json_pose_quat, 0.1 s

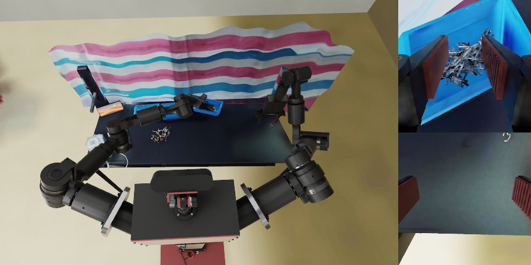R 439 -434 143, -1 0 -100, 1 -100 0, 86. L 617 -138 58, 41 -45 -80, -68 -73 6, 33. Camera -195 -32 1288, 45 -3 -89, -4 -100 1
{"right": {"position": [0.439, -0.434, 0.143], "rotation": [0.002, 1.000, 0.003, -0.007], "gripper": 0.086}, "left": {"position": [0.617, -0.138, 0.058], "rotation": [0.144, 0.885, -0.339, 0.286], "gripper": 0.033}}

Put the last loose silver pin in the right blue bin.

{"right": {"rotation": [0.002, 1.000, 0.004, -0.007]}, "left": {"position": [0.603, -0.097, 0.089], "rotation": [0.122, 0.865, -0.420, 0.246], "gripper": 0.034}}
